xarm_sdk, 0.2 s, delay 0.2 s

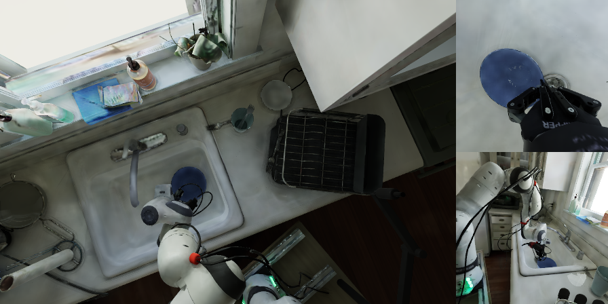R 533 34 -121, 2 -16 -99, -18 97 -16, 3. Camera 438 -192 1151, 9 -8 -99, -64 -77 0
arm.set_servo_cartesian([533.2, 33.6, -121.3, -170.6, -0.3, -169.8])
arm.set_gripper_position(32)

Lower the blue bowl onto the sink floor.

arm.set_servo_cartesian([537.9, 35.0, -132.3, -170.6, 0.2, -169.7])
arm.set_gripper_position(340)
